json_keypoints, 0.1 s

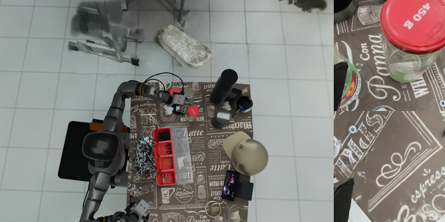R 180 -243 119, 17 30 -94, 85 -53 -1, 82. L 337 299 142, 77 -4 -63, -8 -100 -2, 81. Camera 296 -77 1476, -4 25 -97, 99 12 -1
{"right": {"points": [159.4, -278.7, 232.0, 137.2, -215.6, 120.1, 223.5, -269.5, 118.8]}, "left": {"points": [244.4, 304.0, 217.9, 333.2, 248.6, 140.6, 340.8, 348.8, 142.9]}}

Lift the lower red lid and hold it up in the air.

{"right": {"points": [159.3, -278.5, 232.0, 137.1, -215.3, 120.1, 223.5, -269.2, 118.9]}, "left": {"points": [209.6, 355.4, 220.1, 302.2, 286.3, 159.9, 317.6, 386.3, 154.2]}}
